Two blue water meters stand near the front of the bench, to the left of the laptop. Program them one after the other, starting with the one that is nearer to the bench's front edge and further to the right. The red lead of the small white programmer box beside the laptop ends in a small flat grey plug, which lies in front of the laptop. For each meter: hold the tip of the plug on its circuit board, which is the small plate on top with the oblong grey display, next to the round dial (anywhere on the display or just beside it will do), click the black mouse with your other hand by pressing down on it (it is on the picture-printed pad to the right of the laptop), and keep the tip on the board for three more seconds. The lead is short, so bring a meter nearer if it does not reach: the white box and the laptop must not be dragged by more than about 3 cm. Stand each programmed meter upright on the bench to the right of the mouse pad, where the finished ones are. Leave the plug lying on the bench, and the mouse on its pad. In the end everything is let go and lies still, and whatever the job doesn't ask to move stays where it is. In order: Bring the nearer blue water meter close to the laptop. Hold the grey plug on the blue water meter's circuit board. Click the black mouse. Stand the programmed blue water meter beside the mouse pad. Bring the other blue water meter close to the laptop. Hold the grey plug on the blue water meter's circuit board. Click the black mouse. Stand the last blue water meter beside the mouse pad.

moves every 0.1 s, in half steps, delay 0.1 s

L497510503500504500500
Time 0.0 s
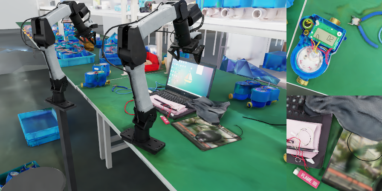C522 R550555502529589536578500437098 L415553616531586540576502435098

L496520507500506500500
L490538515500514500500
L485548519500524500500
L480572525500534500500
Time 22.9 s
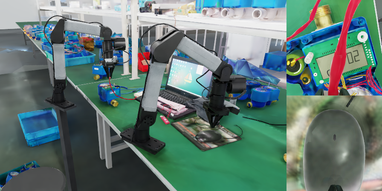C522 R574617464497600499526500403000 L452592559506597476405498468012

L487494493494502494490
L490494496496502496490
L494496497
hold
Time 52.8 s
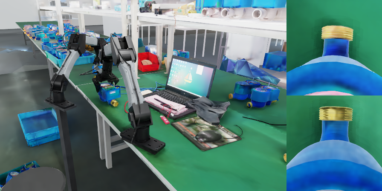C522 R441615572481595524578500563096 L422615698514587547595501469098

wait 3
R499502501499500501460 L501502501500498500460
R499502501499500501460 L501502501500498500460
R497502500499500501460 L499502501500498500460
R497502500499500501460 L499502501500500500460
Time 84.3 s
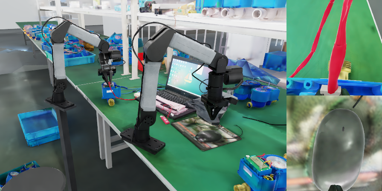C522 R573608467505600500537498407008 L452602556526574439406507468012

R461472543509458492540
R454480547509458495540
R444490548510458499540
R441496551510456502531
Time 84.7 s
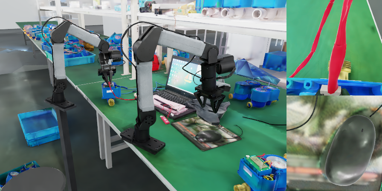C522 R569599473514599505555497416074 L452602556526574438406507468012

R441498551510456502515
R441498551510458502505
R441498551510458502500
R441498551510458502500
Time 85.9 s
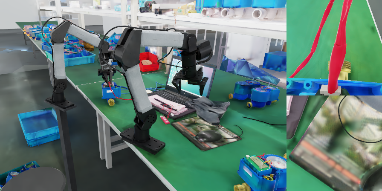C522 R553588491517595526589497454096 L452602556526574438406507468012

R481524507500494511500
R481524507500496511500
R483524505498496510500
R483524505498496510500
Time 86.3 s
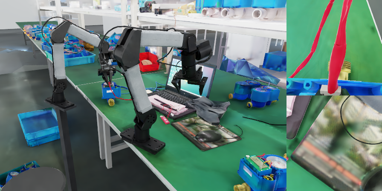C522 R552588491516595526589497455096 L452602556526574438406507468012

R487520504500496508500
R491514503500498506500
R497508503
R499506501
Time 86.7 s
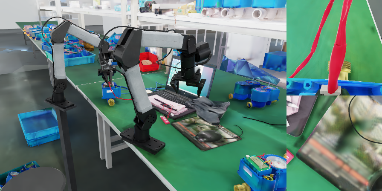C522 R550590492513596526590500456096 L452602556526574438406507468012

R501504501
hold
hold
hold
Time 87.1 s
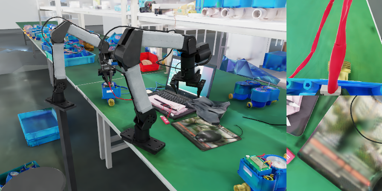C522 R550591492512596526590501456096 L452602556526574438406507468012

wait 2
L499498501
L499492501
L503478503504500502490
L507464502507500502490
L525452501514498503490
L552438497521500499490
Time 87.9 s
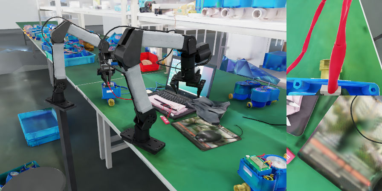C522 R550591492512596526590501457096 L450602555522576439405502468012

L582436488530498499490
L598444484535496502490
L609468479541492508490
L617488480546490511490
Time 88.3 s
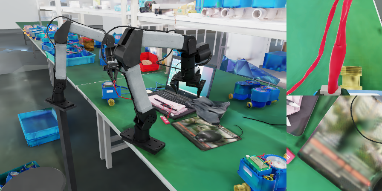C522 R550591492512596526590501457096 L461597552516585450404502472012

L615512482549488511490
L614524486552486511490
L601538490549486511490
L596548494548488507490
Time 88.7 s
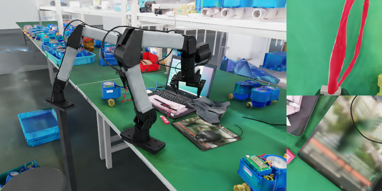C522 R550591492512596526590501457096 L476602547506595469404497472012

L581550498541488502490
L574548499535490499490
L559538502526492495490
L552532500517494492490
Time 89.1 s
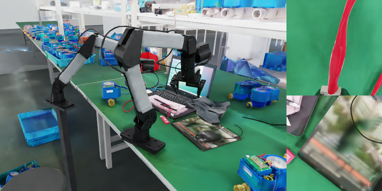C522 R550591492512596526590501457096 L487618544495600493405493468012

L541520500510496490490
L540512498506496486490
L534502495503498486490
L526500495500498489490
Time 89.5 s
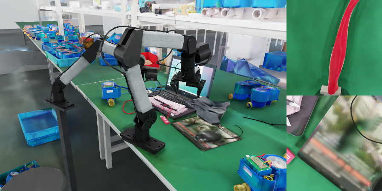C522 R550591492512596526590501457096 L491627545495600499406495466012

L516504493500500494490
L510508493
L510506493
L510500493
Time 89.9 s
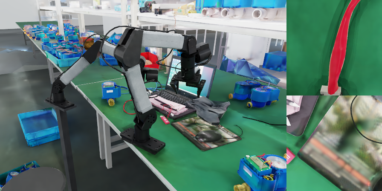C522 R550591492512596526590501457096 L492629545496600499406496466012

L510496493499500493490
L511494495499500493490
L510492493
L510492493
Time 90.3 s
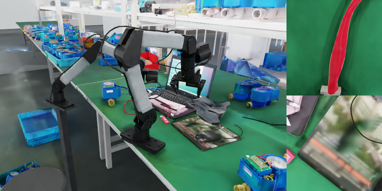C522 R550591492512596526590501457096 L492630545496600499406496466012

L510492493
L510492493
L510492493
L510492493
L510492493
L510492493
L510492493500500494518
L510490493500500494518
L510492493500500494514
L513492496
L513492496
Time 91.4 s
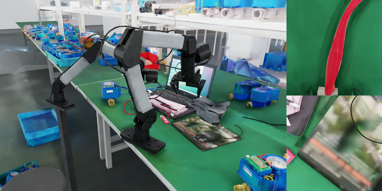C522 R550591492512596526590501457096 L492630544496600499406496466028

L513492496
L513486496
L513478496
L513462496
L513446496499500493500
R491498505 L516416502499500490500
R481496512500496500500 L522390506498500486500
R460492527500492500500 L518364519498498480500
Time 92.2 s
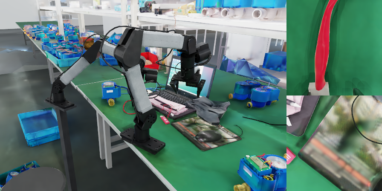C522 R549591493511596526591501458096 L488627545490600500406491466028

R444488537500490500500 L513344529496498476500
R417482552503488500500 L502322548491490473500
R401480558501488501500 L497306561487482466500
R387482566501488501500 L487306565480470461500
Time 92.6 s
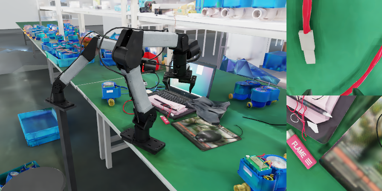C522 R539589502509596528596500470096 L484612550488599499408488462028

R382484571500490503500 L477316563476462460500
R385484573501492501500 L466338566478448463540
R389482578503494500500 L454360568480438467540
R395482586504494499500 L434394579485428476540
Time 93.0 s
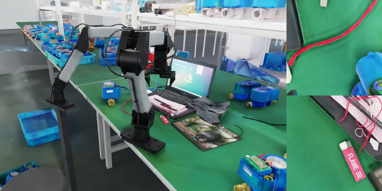C522 R517589515502596528599501489096 L479590563502600490418496443059

R396482594504494499500 L423418587489424483530
R396482594504492499500 L414438598493420484519
R394482595506490497500 L414448607499418482505
R393482596507488499500 L409454614499416479500
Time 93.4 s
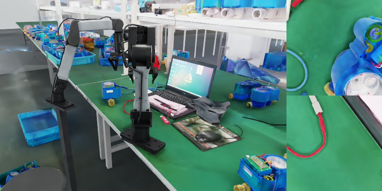C522 R496589530498596527600501503096 L465583580510599489447496415098

R391482598507488499500 L408454615499416476500
R391484598508486500500 L408456615501416472500
R389486600508484500500 L409456614502418470500
R391488595507486502500 L411456612505420470500
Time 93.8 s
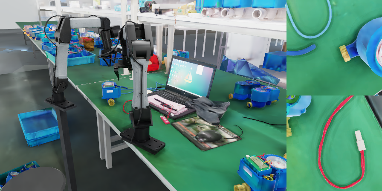C522 R476589545495596527599501517096 L448582602520598497491498400098

R394488592506486500500 L411458612506420469500
R413490574503490500500 L414458607509422472500
R429490565504492499500 L417458604511426473500
R454490547 L431458587512436475500
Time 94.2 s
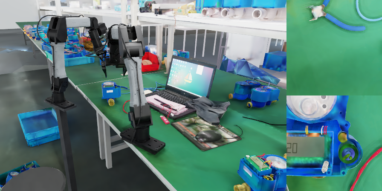C522 R458590559491596527596501528096 L432581622527596510536500407098

R468488536 L442458575512444478500
R485488519 L461458549510460482500
R495488513 L475458535512470483500
R503490509 L491460520512484486500
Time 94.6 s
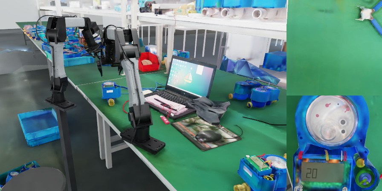C522 R452590564491596528595501530096 L422581635528594521561499421098

R504492507 L497462508509492489500
R504492507 L501462501509496492500
R504494507 L501462501510498490500
R503494506 L501462501510498490500
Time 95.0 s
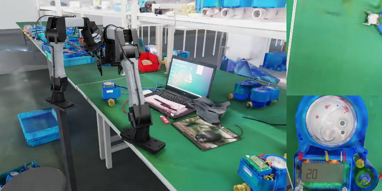C522 R452589564491595528596500530096 L421580636529593523564499424098

R503496503 L501462501510498490500
L501464501509498492500
L503470503509500495500
L503480506507500496500
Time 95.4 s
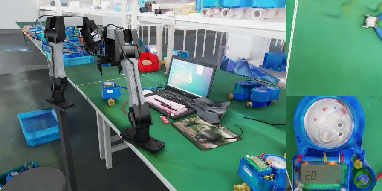C522 R452588565492595529596500528096 L421578636531592525565499424098

L503486506
L503488506
L501490504
L501492504
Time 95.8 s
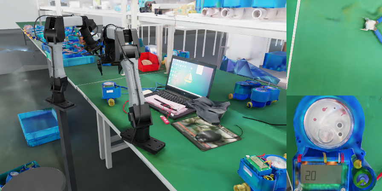C522 R452588565492595529596500528096 L421577636532591526565499424098

L500496503
hold
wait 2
R497508508
R494514517499498501500
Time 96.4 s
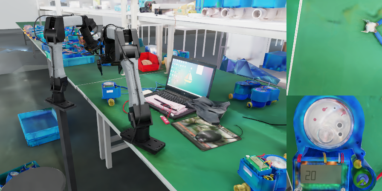C522 R452588565492595529596500528096 L421576636532591527565500424098

R488532536
R483546552499496501500
R479556562
R476560567501494501500
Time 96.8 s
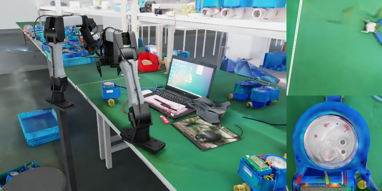C522 R450594571492596528596500528096 L421576636532591527565500424098

R482552559503494503500
R487546548503494503500
R494536531503496503500
R499530520
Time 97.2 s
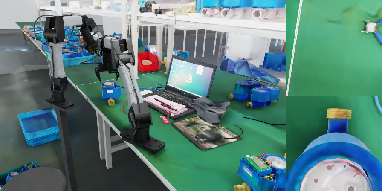C522 R446604579493596528595499530096 L421576636532591527565500424098

R504530510
R509542497
R512544489494498500500
R512538486
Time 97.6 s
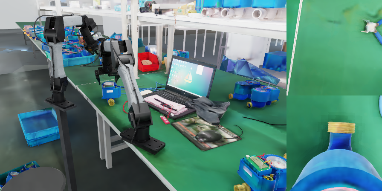C522 R445609582492595530595499530096 L421576636532591527565500424098

R512530486
R512522486
R510508488
R507494487
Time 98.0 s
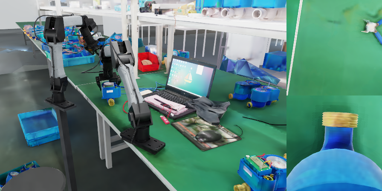C522 R446618580494596528595498530096 L421576636532591527565500424098

R506482492503498506500
R504474493504498507500
R502468496504498507500
R502468496504498507500
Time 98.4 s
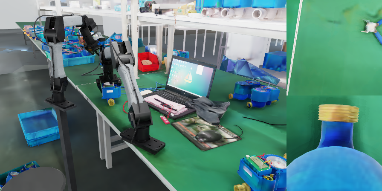C522 R447621580494596527595497530097 L421576636532591527565500424098

R502468496504498507500
R502466496504498507500
R502470496504498507500
R501476499504498504500
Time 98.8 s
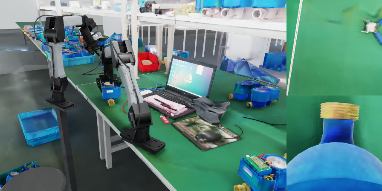C522 R447620579493596527595498530097 L421576636532591527565500424098

R501490501
R503504500
R503510500
R503508500
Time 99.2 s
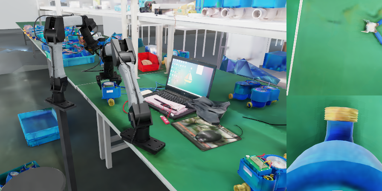C522 R446616579491595529595500531097 L421576636532591527565500424098

R503506500
R501506501
R500506500
R500506500
R500506500
R501506501
R500506500
R500506500
R500504500
R500504500
R500504500
R500504500
R500504500
R500504500499500501460
R500504500499500501460
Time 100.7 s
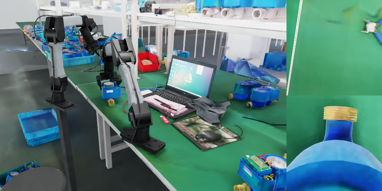C522 R447616579491595529595500531097 L421576636532591527565500424098

R500504500499500501460
R500504500499500499460
R500504500499500499460
R501498499
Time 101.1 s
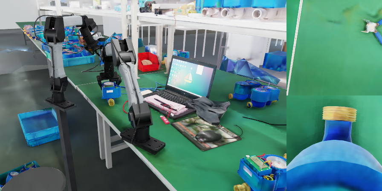C522 R447616579491595529595500531091 L421576636532591527565500424098

R500492497
R504476493
R507462490
R525442479500506500490
R542420471501510501490
R573404458504518502490
R603386443507526502490
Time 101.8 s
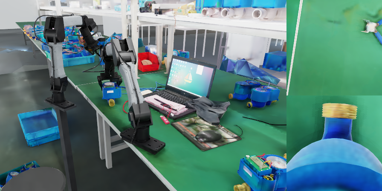C522 R449616576491597525595501530092 L421576636532591527565500424098

R635374436511536500490
R652362439520542501490
R650352440530544502490
R646348436534544501490
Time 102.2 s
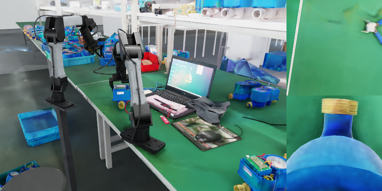C522 R471614562498599514599500513091 L421576636532591527565500424098

R640364430534544501490
R639388426530544499490
R639412417526544498490
R639424414523542498490
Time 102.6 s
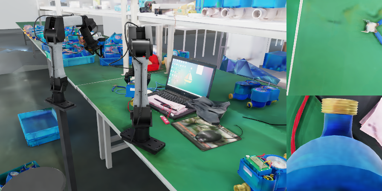C522 R495604548502598519599500489091 L421576636532591527565500424098

R638430410523542495490
R637432409523540495490
R631438403521536493490
R630442401519534493490
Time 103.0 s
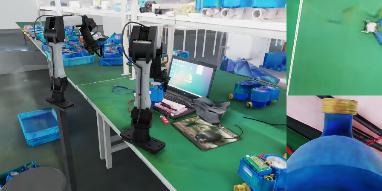C522 R520601531508598519593499462091 L421576636532591527565500424098

R623448400516530493490
R620450400516528493490
R613452395516528491490
R608452390514526489490
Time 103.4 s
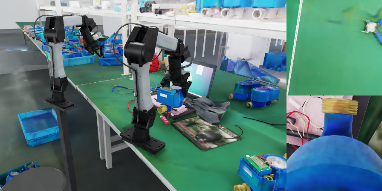C522 R543600512512598516580500440091 L421576636532591527565500424098

R598454382513526488490
R592454379512526486490
R587454376512524486490
R587454376509524486490
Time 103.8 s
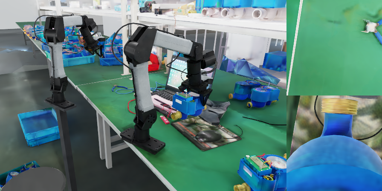C522 R561600489515598514563501423092 L421576636532591527565500424098

R591458375507524485490
R602460378506526483490
R608460381506524480490
R610462384505524476490
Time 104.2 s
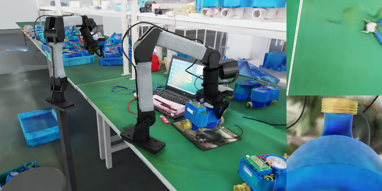C522 R572603464514598511545503411092 L421576636532591527565500424098

R606466391503518477490
R597468396502514479490
R590468406501506477490
R589466413499502476490
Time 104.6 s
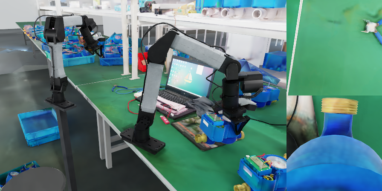C522 R585608444515598509531504405092 L421576636532591527565500424098

R580462427499498476490
R574460438499496476490
R563460456499494476490
R556460469499494476490
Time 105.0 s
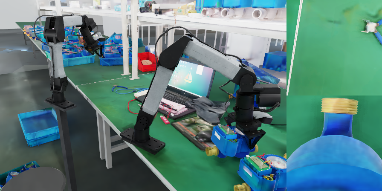C522 R592613431515598510529505404092 L421576636532591527565500424098

R547460483499494476490
R543458493499496476490
R538458497498496477490
R534464498498498480490
